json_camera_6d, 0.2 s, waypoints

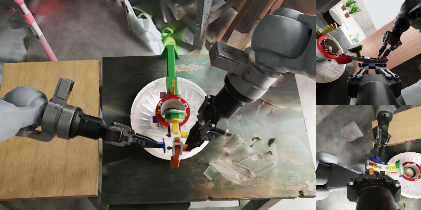R 63 84 800, -48 64 60, -1 -69 73, 14. L -4 86 839, 97 26 4, 2 8 -100, 22. Camera 959, 0 -44 -90
{"right": {"position": [0.063, 0.084, 0.800], "rotation": [-0.878, -0.344, -0.334, -0.007, -0.687, 0.727], "gripper": 0.014}, "left": {"position": [-0.004, 0.086, 0.839], "rotation": [0.258, -0.964, -0.068, 0.021, 0.076, -0.997], "gripper": 0.022}}

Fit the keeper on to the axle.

{"right": {"position": [0.063, 0.084, 0.800], "rotation": [-0.878, -0.344, -0.334, -0.007, -0.687, 0.727], "gripper": 0.000}, "left": {"position": [-0.001, 0.085, 0.840], "rotation": [0.267, -0.962, -0.065, 0.025, 0.074, -0.997], "gripper": 0.000}}
